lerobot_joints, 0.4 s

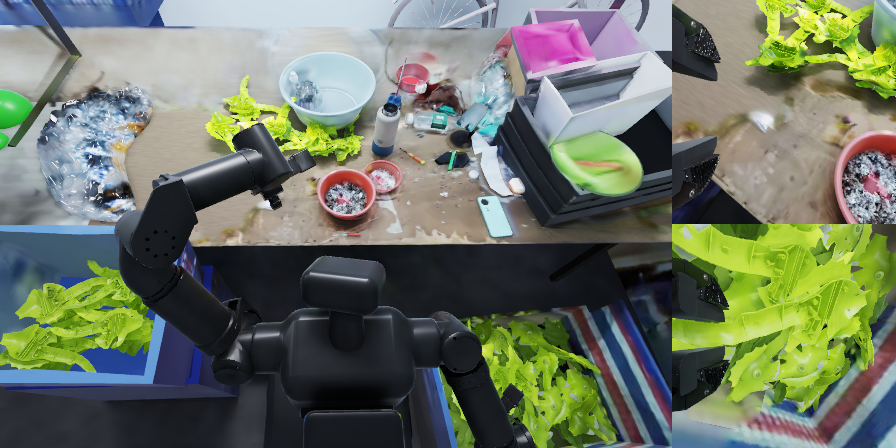R joints 53 -23 -9 -70 -59 -8 -21, -128 -617 -383, 9 -61 -79, -75 -56 35, 26. L joints 17 154 43 -110 121 67 5, 460 213 217, 45 19 -87, -73 -48 -48, 59. Camera -143 39 1073, 49 -3 -87, -3 -100 2
{"right_j1.pos": 52.8, "right_j2.pos": -23.2, "right_j3.pos": -8.6, "right_j4.pos": -69.7, "right_j5.pos": -58.7, "right_j6.pos": -8.0, "right_j7.pos": -21.5, "right_grip.pos": 31, "left_j1.pos": 16.9, "left_j2.pos": 154.5, "left_j3.pos": 43.2, "left_j4.pos": -109.9, "left_j5.pos": 120.8, "left_j6.pos": 66.6, "left_j7.pos": 5.5, "left_grip.pos": 71}

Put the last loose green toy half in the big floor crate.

{"right_j1.pos": 50.5, "right_j2.pos": -22.8, "right_j3.pos": -7.9, "right_j4.pos": -66.4, "right_j5.pos": -58.0, "right_j6.pos": -8.7, "right_j7.pos": -20.5, "right_grip.pos": 10, "left_j1.pos": 16.9, "left_j2.pos": 154.5, "left_j3.pos": 43.2, "left_j4.pos": -109.9, "left_j5.pos": 120.8, "left_j6.pos": 66.6, "left_j7.pos": 5.5, "left_grip.pos": 71}
